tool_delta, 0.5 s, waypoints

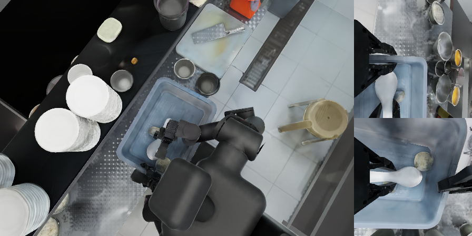R -90 1178 46, -26 96 -10, -91 -21 35, 45. L -191 1143 -114, -51 81 28, 48 0 88, 30. Camera 1260, 0 99 14, 100 0 0

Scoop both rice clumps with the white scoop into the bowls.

R486464506505513490455 L500500500500500500470
